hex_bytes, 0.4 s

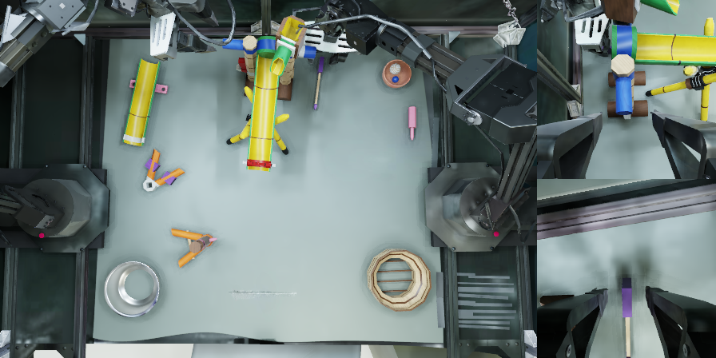R 131 829 349, 0 100 1, 99 1 -15, 37. L -103 636 314, 66 75 -5, -12 4 -99, 42. Camera 854, 0 100 7, 100 0 0

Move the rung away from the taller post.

80480487C80080080062780080080080080080050A
